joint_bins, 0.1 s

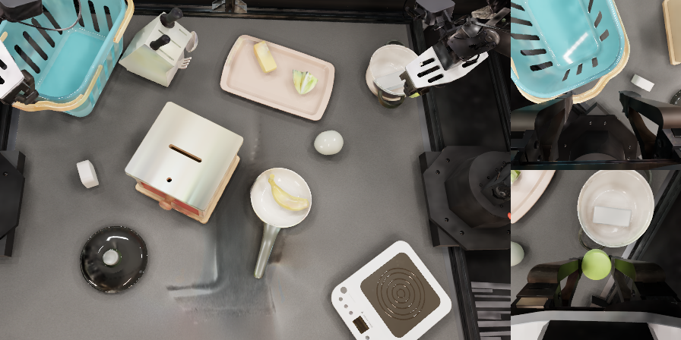R joints -53 -26 51 -5 56 15, 192 -340 111, 14 5 -99, 42 -91 1, 29. L joints 43 -39 44 3 76 -2, 141 330 188, 12 -11 -99, -70 -71 -1, 52. Camera -183 40 781, 30 -10 -95, -4 -99 10

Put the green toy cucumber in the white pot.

124 133 124 128 127 127 93 128 128 128 128 128 128 255
